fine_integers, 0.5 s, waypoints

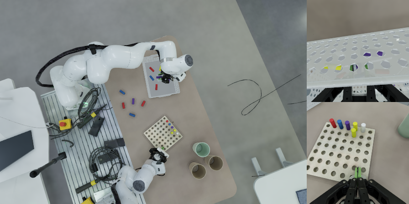R 420 -152 30, 55 34 -76, 53 -85 0, 0. L 585 315 19, -41 12 -90, -27 -96 0, 30. Camera 406 -19 1437, 5 13 -99, 94 -35 0
42043,-15160,2975,-26778,-7607,-9830,8,58489,31485,1903,-29794,4138,6711,2956

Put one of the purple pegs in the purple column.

41903,-15238,2708,-26831,-7626,-9743,8,58389,31502,1662,-29808,4133,6684,0
